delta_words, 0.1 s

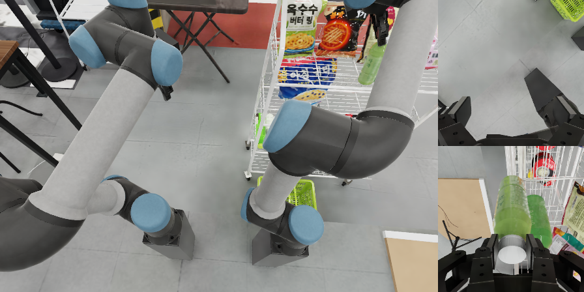R 504 465 668, 53 84 -9, 13 2 99, 30. L -187 561 532, 3 100 1, 69 -1 -73, 85. Camera 701, 0 86 51, 100 0 0

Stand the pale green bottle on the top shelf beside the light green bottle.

R right 3 away 24 tipaway 1 ccw 4 tipleft 7 close 30 L right 0 open 1
